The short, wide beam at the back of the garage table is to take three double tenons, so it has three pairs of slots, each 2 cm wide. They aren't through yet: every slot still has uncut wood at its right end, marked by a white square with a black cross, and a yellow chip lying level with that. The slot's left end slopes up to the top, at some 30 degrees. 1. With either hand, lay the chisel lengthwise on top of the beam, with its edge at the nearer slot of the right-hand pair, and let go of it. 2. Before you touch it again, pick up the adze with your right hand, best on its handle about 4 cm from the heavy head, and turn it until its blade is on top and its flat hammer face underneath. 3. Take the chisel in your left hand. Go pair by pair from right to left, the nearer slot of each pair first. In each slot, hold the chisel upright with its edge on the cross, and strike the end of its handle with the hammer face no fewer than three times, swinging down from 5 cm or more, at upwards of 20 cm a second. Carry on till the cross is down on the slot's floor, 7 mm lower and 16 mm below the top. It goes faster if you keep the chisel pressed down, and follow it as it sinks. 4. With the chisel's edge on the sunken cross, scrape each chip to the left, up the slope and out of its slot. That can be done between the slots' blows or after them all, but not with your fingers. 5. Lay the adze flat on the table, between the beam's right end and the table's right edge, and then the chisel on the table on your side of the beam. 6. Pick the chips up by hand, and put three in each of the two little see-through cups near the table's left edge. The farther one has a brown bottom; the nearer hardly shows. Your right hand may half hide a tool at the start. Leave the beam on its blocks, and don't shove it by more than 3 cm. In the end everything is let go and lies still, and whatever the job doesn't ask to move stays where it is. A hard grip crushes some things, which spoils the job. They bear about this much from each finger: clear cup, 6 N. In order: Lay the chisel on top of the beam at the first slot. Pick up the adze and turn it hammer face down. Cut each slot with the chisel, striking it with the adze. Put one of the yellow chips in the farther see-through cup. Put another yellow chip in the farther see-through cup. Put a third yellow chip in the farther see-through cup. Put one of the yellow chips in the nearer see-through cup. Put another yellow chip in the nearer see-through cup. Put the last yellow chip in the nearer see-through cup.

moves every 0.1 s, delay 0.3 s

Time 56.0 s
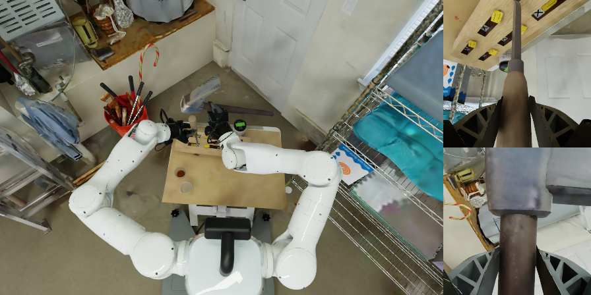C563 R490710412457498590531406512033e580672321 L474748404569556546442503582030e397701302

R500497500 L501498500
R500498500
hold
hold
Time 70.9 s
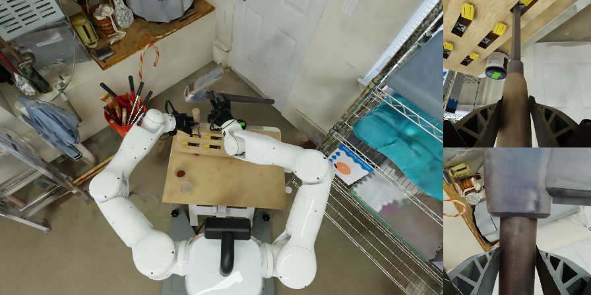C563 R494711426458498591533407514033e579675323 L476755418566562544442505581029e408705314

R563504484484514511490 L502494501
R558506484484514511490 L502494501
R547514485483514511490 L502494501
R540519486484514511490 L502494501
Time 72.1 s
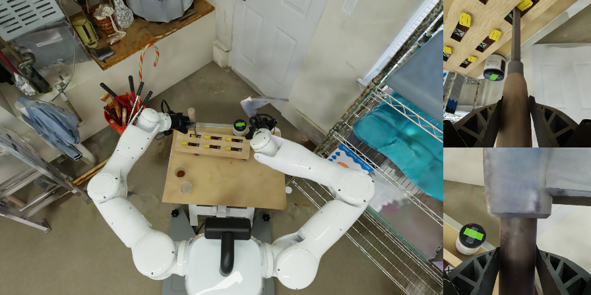C563 R549740409506561579585456527033e604679309 L470754418566562543442505581029e406704314

R517543493483515510490 L483492503
R516545494483514510490 L482494502
R513550495482514511490 L490491502
R512554495482515512490 L501486501
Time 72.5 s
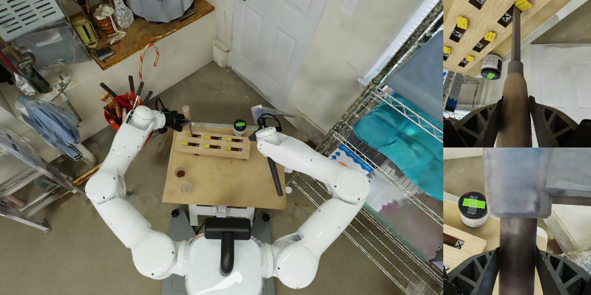C563 R557756406510579560596476515033e602683311 L464750419566562543442505582029e406702313

R504562499484513510490 L505489500
R497569503485512509490 L503494500
R491561503489508506490 L501498501
R491550503493505504490 L501498501
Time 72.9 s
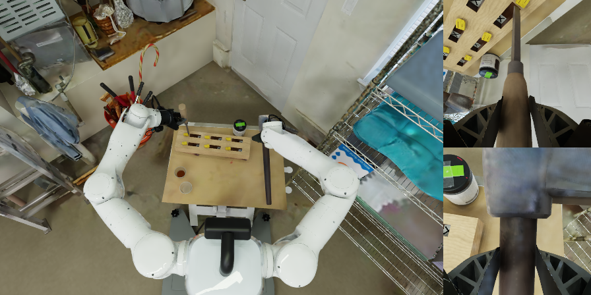C563 R562777405507592538600493498033e597690317 L462747419565562543442504581029e405701313

R493536503496503503490 L501498501
R494531500497501502490 L501498501
R496526499 L501498500
R498525498
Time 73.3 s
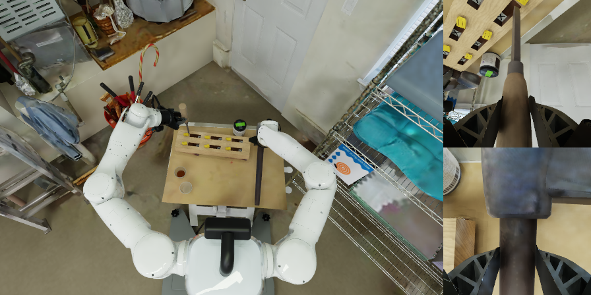C563 R559796407504596527599499489032e588700324 L462747419565562543442504581029e405701313

R499517496
R499509496
R498505497
R498505497
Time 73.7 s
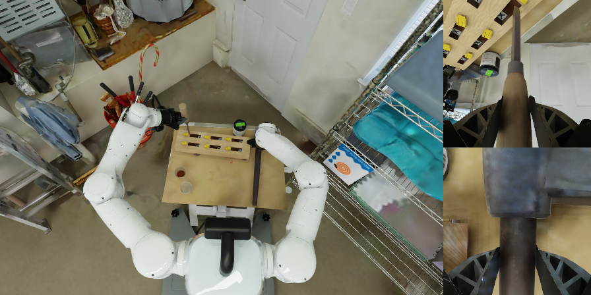C563 R558803408503596527599499489032e584705325 L462747419566562543442504581029e405701313

R498505496
R498505496
R498505496
R498505496
R498505497
R498505497
R498505496
R498505496
R498505496
R498504496499500501514 L504501495495494498490
R498504496499500501511 L507502490489489496490
R498494496499500501509 L512505483482484494490
R499484495 L513507480478480493490
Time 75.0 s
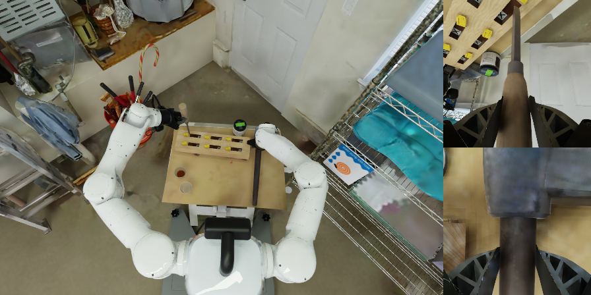C563 R558804408503596527599500489033e584705325 L462747419565562544440506580029e405701312

R501469497 L517506477478480493490
R500462496 L516507478478479493490
R504459493 L517507477477479492490
R507460489 L516509476476479493490e500491500
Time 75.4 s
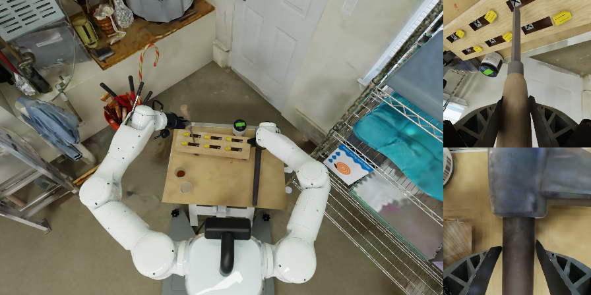C563 R558799407503596527599500489042e586702324 L466748413558569543423530556029e403702310

R514463483 L516508475475478493490e500485502
R519465478 L515507475474476493490
R523468475 L516508475474476493490
R524470473 L517510476476479493490
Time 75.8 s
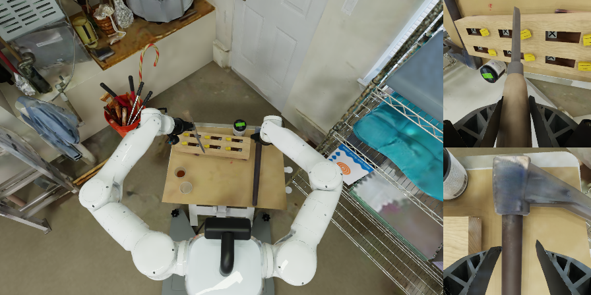C563 R561780404503596527599500488042e595692319 L473751403553577536416552513029e402703309

R525471473 L517513478477480493490
R525471473 L517516479477479494490
R514483483 L519521478477479494490
R503496493 L519526478477480493490
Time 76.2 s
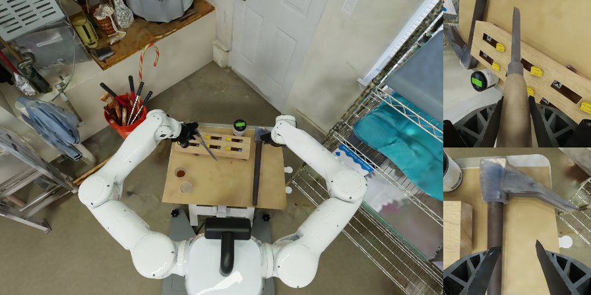C563 R571766394503596527599500488042e605685309 L478754394551583525426556463029e403700311

R499504496 L519536477477480493490
R500504497 L520543478477479493490e506525503
R500504497e498495501 L521553478478480493490e508532503
R500504497e498495501 L523558479478481493490
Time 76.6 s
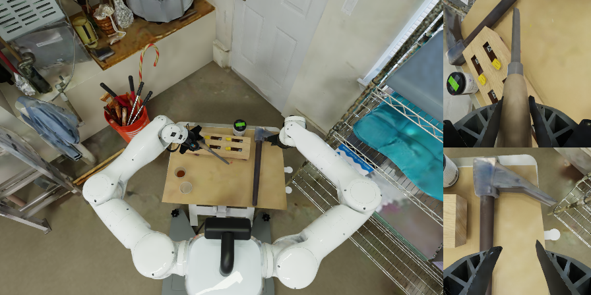C563 R575761390503596527599501489042e610682304 L485764385553584513450543425029e406704312

R501501498 L518553482482485495490
L515544485486488496490
L511536488489490496490
L510533490490492497490
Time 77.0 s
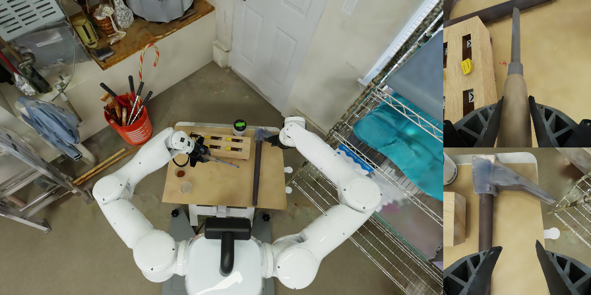C563 R575762389503596526599500489042e609682304 L492781379557582505474523406029e408713313

L507528492492494498490
L507525493494495498490
L504523496497497499490e506516498
L502522497
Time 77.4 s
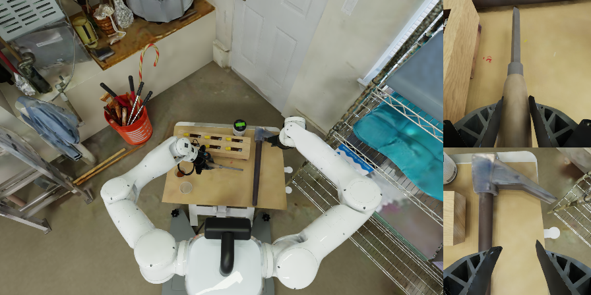C563 R575762389503596526599500489042e609682304 L497796374561580500490508401029e411721313

L501513498
L501506498
L501502500
L501502500
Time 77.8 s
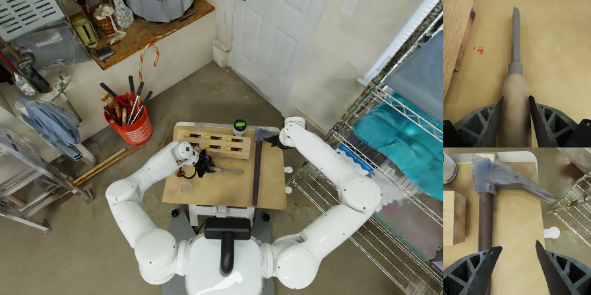C563 R575762389503596526599500489042e609682304 L498803373561579499493505400029e413725313

L500502499
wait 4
L500500500500500500514
L500500500500500500512
L500500500500500500510
hold
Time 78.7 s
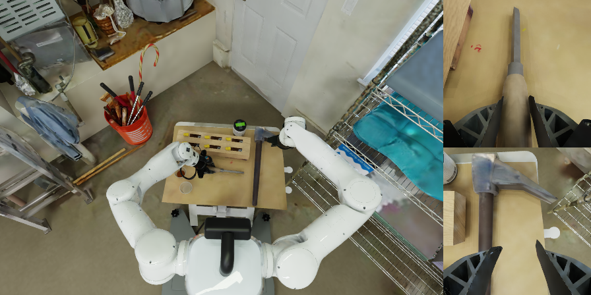C563 R575762389503596526599500489042e609681304 L498803373561579499492505400030e413725313

hold
hold
L498488500
L496476500
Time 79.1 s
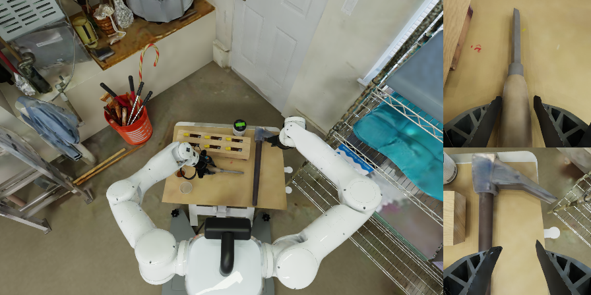C563 R575762389503596526599500489042e609681304 L498803373561579499492505400040e413725313

L499463505498487501500
L503458509496475503500
L508462508496470503500
L511469508495468503500
L513477505494467503500
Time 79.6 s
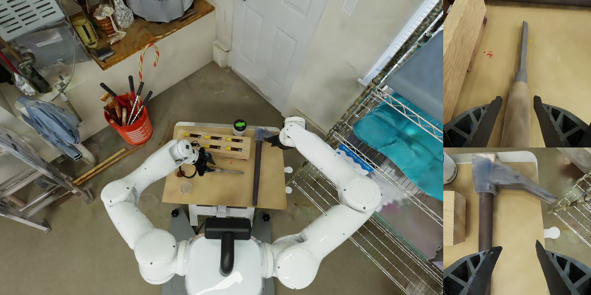C563 R575762389503596526599500489042e609681304 L497793375559581506506502400040e410723312

L516479505494467502500
L517483507494466503500
L512483512492461506500e526486530
L514487516490455507500e539488537
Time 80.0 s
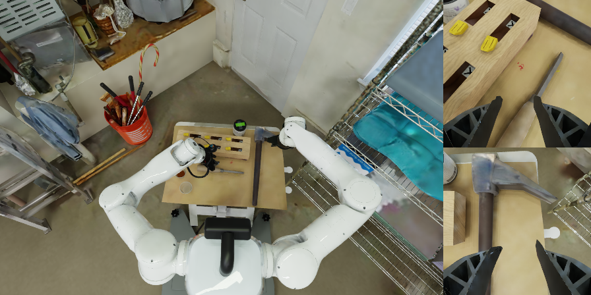C563 R575762389503596526599500489042e609681304 L501781379547584526551497414040e410724310

L514492518488450509500e552488542
L513501521486446510500e566489545
L513509523484445511500e578489545
L514518521485450510500e583490538
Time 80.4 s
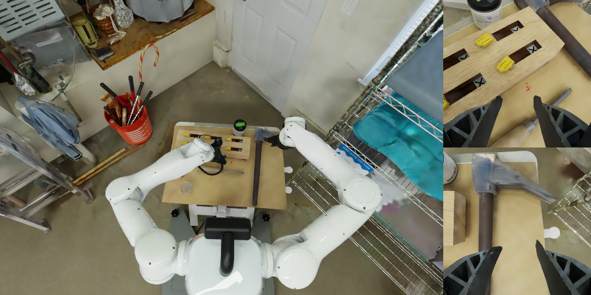C563 R575762389503596526599500489042e609681304 L507776387535585539582493443040e420722319

L520520521489461507500e579492526
L516522513496482503500
L507524505499495501500
L500518500
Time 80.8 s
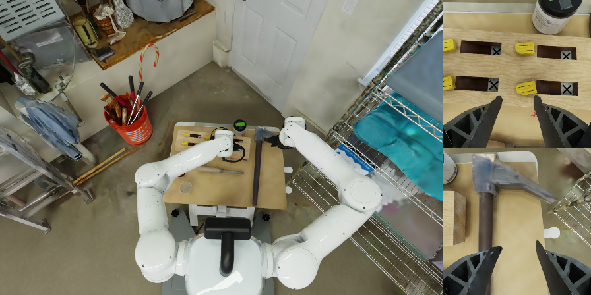C563 R575762389503596526599500489042e609681304 L510781396501593537600498501040e440720329

L500507499
hold
hold
hold
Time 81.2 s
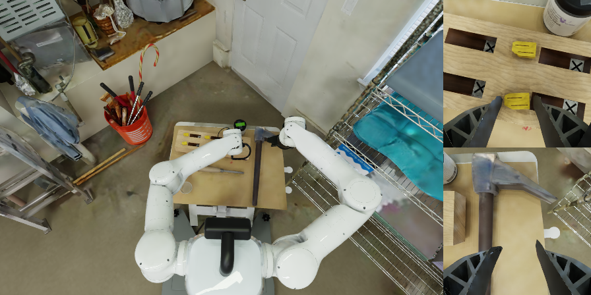C563 R575762389503596526599500489042e609681304 L513788398496594534599501511040e451721331

hold
L500500500500500500469
L500500500500500500469
L500500500500500500482
L500500500500500500485
L500500500500500500485
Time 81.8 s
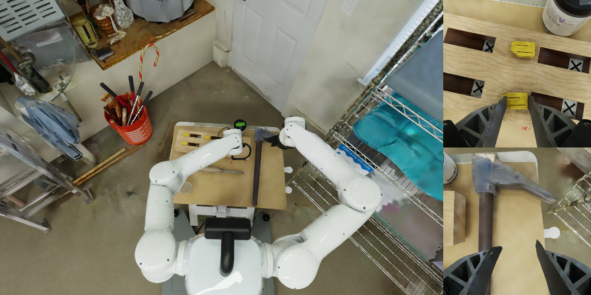C563 R575762389503596526599500489042e609681304 L513788398496594534599500511027e451721331

L500500500500500500485
hold
hold
L494486496
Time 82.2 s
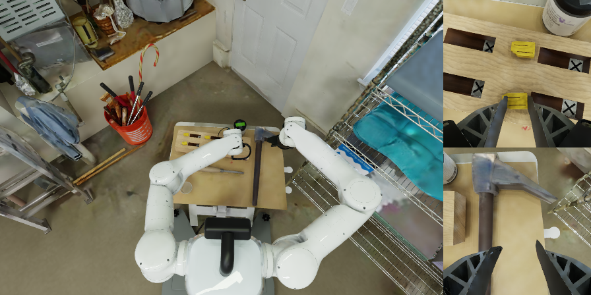C563 R575762389503596526599500489042e609681304 L513788398496594534599500511026e450721331

L487471493499501500490
L462477484499502499490
L441492474498502499490e433488484
L427504466497501500490e426487474
L426502467498502501490
L427502466497502501490
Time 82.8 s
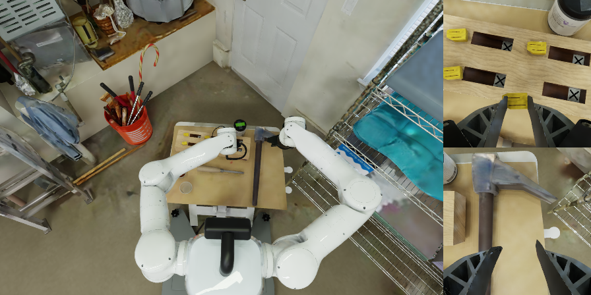C563 R575762389503596526599500489042e609681304 L504780393498594533600499508026e439718329

L428504465497501500490
L432505467497501500490
L433507468497501500490
L451519477
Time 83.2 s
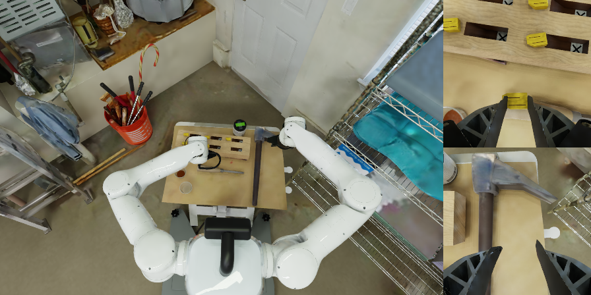C563 R575762389503596526599500489042e609681304 L476782380499596529600500505026e412714316

L467531484
L487539489
L495541494
L500525496
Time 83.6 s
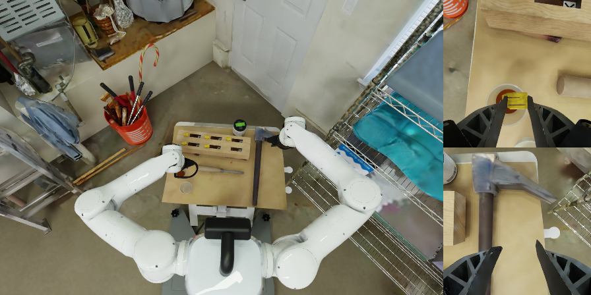C563 R575762389503596526599500489042e609681304 L453787371500596528600499503026e397711300

L500509496
hold
hold
L500500500500501500516
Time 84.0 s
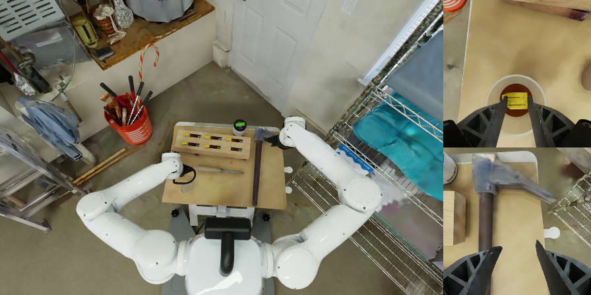C563 R575762389503596526599500489042e609681304 L451799369499596526600500503026e397714298

L500500500500501500516
L500500500499500500511
hold
hold
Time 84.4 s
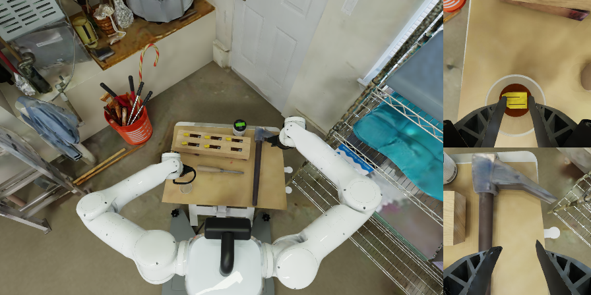C563 R575762389503596526599500489042e609681304 L451799369499596526600500503034e397714298

hold
L500482500501501500500
L500464500
L514453514504501500500
L529452526505501500500
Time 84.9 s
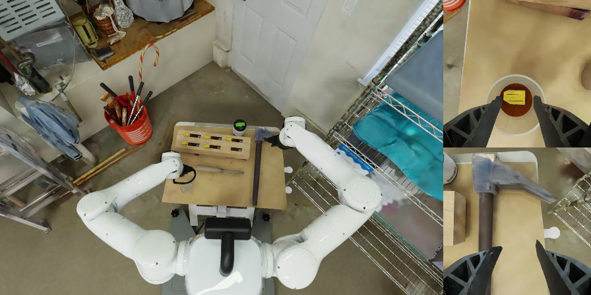C563 R575762389503596526599500489042e609681304 L451797368499597525600500502040e397714299

L549470536505502499500
L558488543505502500500
L563498543503503500500
L563499543503503500500
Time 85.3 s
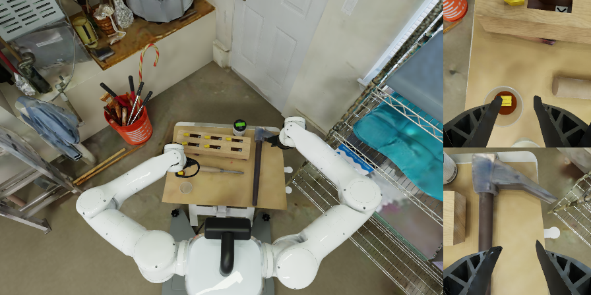C563 R575762389503596526599500489042e609681304 L459782375499596530600500502040e400711304

L561499543504502500500
L562500542504502500500
L562500541503502500500
L561499541503502500500
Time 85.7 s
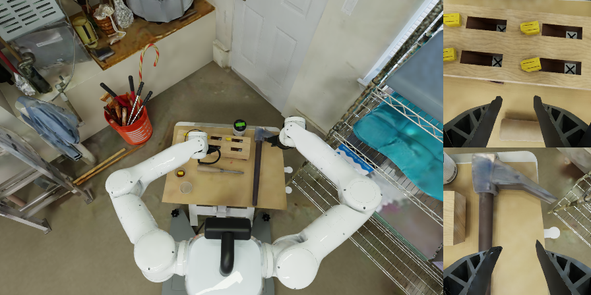C563 R575762389503596526599500489042e609681304 L483780392500594535600500499040e420714321

L549504533503502500500
L537510523
L518519511
L508524503
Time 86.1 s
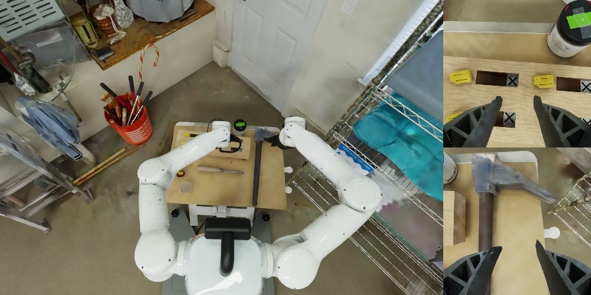C563 R575762389503596526599500489042e609681304 L509780410502592540600499497040e445715331

L500518499
L500508498
hold
hold
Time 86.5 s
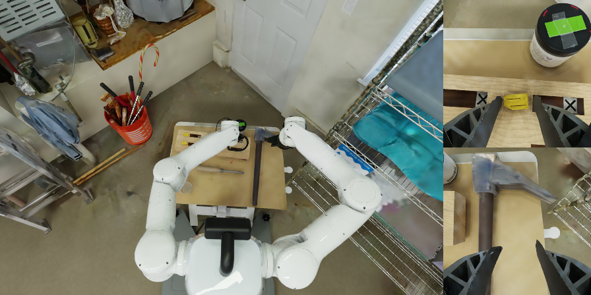C563 R575762389503596526599500489042e609681304 L514787413502591541600500496040e455716332

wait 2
L500500500501500500469
L500500500501500500469
L499501499500500500482
L499501500500500500484
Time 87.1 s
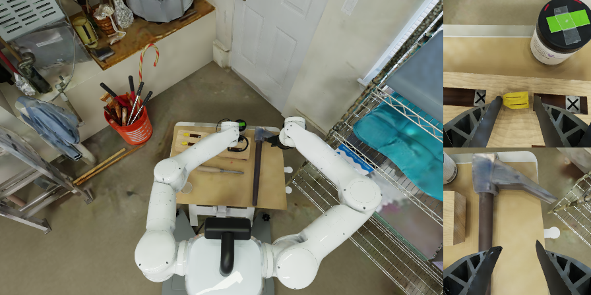C563 R575762389503596526599500489042e609681304 L514787413502591541600500496027e455717332

L499501500500500500484
L499500500500500500484
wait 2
L495486496
L490472492499500500490
L471476480498500499490
L453489466497500500490
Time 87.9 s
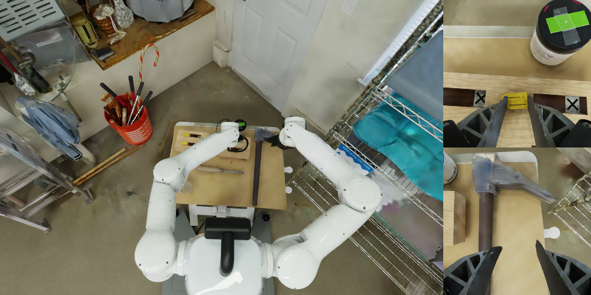C563 R575762389503596526599500489042e609681304 L513787412501591541600500496026e453717332

L441500459496499500490
L442501458496499499490
L441501458496499500490
L441501458497499500490
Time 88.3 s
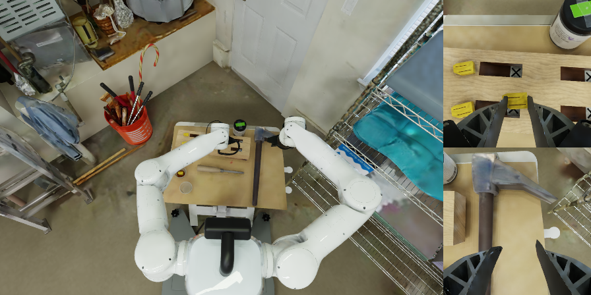C563 R575762389503596526599500489042e609681304 L500781402501593537600500496026e436715329

L442501458497499500490
L441502457496499500490
L445504460496500500490
L449507463496499500490
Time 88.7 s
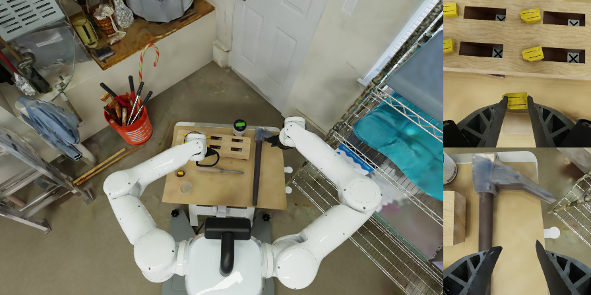C563 R575762389503596526599500489042e609681304 L473782383501595531600500496026e410714314

L465519475
L478530485
L492536491
L497537496
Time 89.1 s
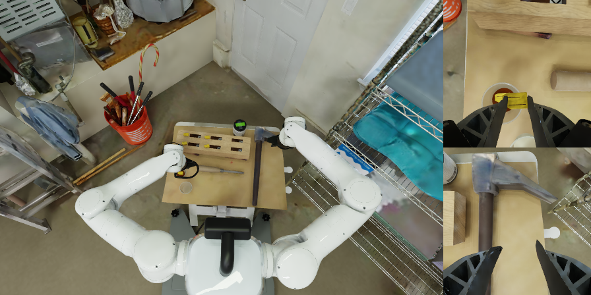C563 R575762389502596526599500489042e609681304 L455785370501596527600500497026e397711300

L501522498
L502507498
L502499502
L502498502
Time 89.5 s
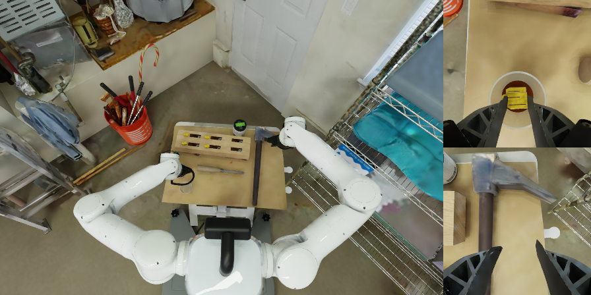C563 R575762389502596526599500489042e609681304 L451798367500596526600500497026e395714297

L502498502
L502498502
L501499502
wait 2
L500499501500500500516
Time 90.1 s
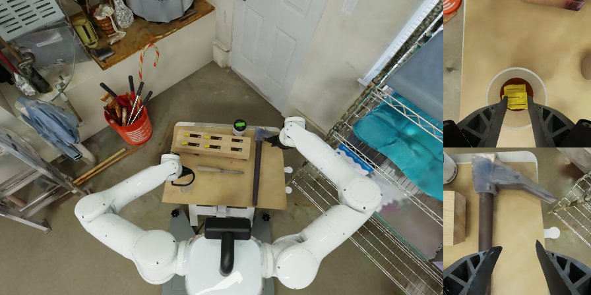C563 R575762389502596526599500489042e609681304 L451799367500597526600500497026e396714297

L500499500500500500516
L500500500500500500511
hold
hold
hold
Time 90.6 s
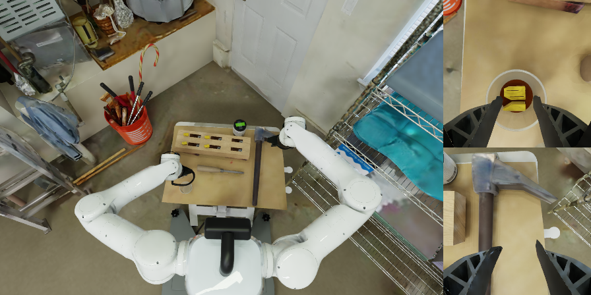C563 R575762389502596526599500489042e609681304 L451799367501596526600500497040e396714297

L500482499
L500464499500499500500
L513452518503495500500
L526452532504493500500
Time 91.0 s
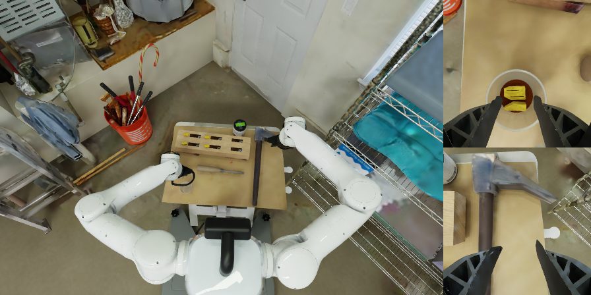C563 R575762389502596526599500489042e609681304 L451798367500597526600500497040e396714297

L545469546505494500500
L551487554505493500500
L556498553503494500500
L554499553503494500500
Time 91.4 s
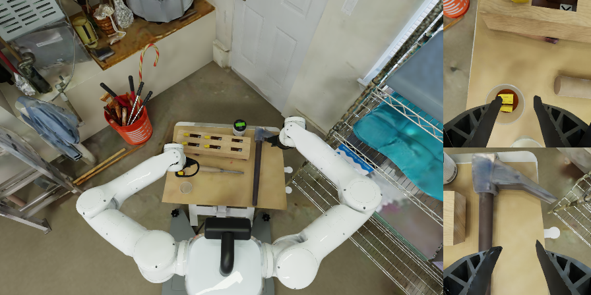C563 R575762389502596526599500489042e609681304 L460780377497596529600501507040e403712307

L544504542503495500500
L534509531502496500500
L518519516e524499513
L507524505e511500505
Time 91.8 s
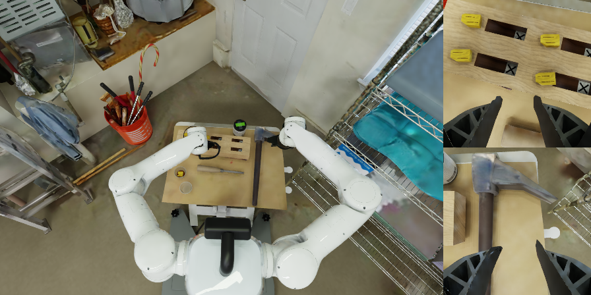C563 R575762389502596526599500489042e609681304 L478780395495594533599500516040e420714322

L498516501
L499505500
hold
hold
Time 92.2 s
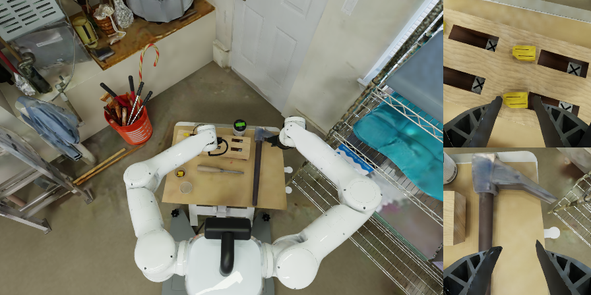C563 R575762389502596526599500489042e609681304 L485787401494594533598500518040e430715327

L500501500500500500469
L500501500500500500469
L500500500500500500483
L500500500500500500484
